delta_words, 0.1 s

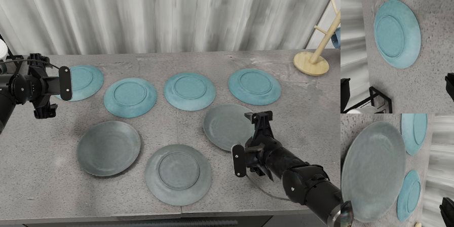R 204 555 373, -19 51 84, -11 -86 50, 98. L -330 506 497, -7 68 73, 6 73 -68, 98. Camera 657, 0 78 62, 100 0 0

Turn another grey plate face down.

R right 4 down 15 near 4 tipnear 3 tipright 1 open 1 L right 0 tipaway 0 open 1
